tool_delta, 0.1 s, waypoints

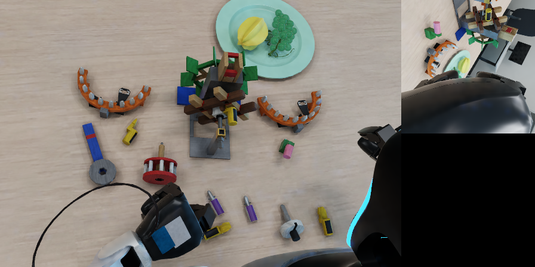R 389 546 277, -61 47 64, -54 -84 10, 26, tips -34 68 133, -35 99 125, -59 42 53. L 84 654 157, 14 88 45, 95 -25 19, 25, tips 25 67 118, 25 100 120, 54 44 49. Camera 728, 17 89 42, 98 -19 0

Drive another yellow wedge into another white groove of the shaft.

R500500500500500500506t500501500i500499500 L469513506483509552499t500501500i500499500
